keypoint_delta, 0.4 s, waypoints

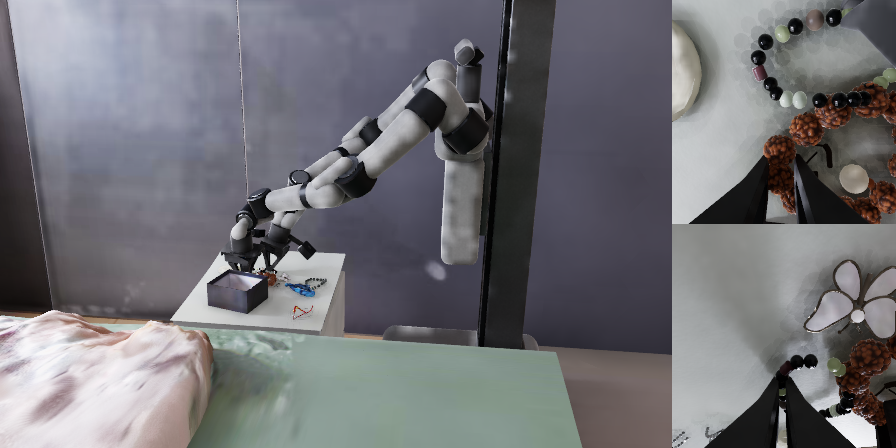R -184 815 1885, -28 96 5, -28 -3 -96, 4. L -245 815 1817, 3 99 14, 95 2 -31, 15. Camera 833, 0 34 94, 100 0 0

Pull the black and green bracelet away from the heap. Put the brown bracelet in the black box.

R521468516502501496504501505 L500500500496500502505500499
